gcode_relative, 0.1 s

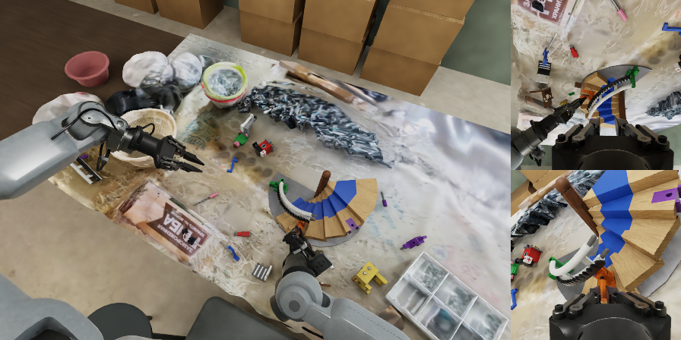R 493 -8 76, 73 23 -65, -19 -84 -50, 11. L 470 293 247, 27 -78 -56, 94 33 0, 23. Camera 135 -39 949, 47 23 -85, 44 -90 0

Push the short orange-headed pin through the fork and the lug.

T1 G91 G1 X-1.8 Y0.4 Z0.1 A0.1 B-0.1 C0.3 S0.0
T2 G91 G1 X0.0 Y0.0 Z0.0 A0.0 B0.0 C0.0 S24.1
